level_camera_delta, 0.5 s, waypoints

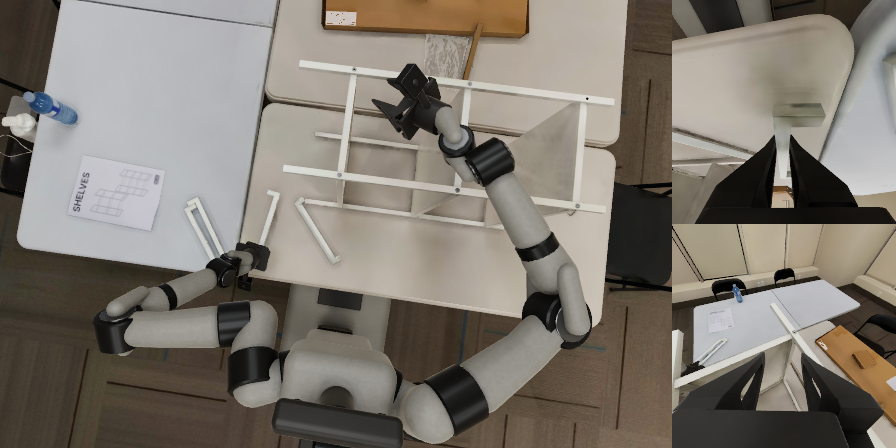R 91 740 318, -70 44 56, 60 -7 80, 46. L -247 1255 30, 11 94 31, -96 1 28, 14. Camera 1309, 0 100 9, 100 0 0

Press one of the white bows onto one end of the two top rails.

R560498325529467498501 L523405530445485466486
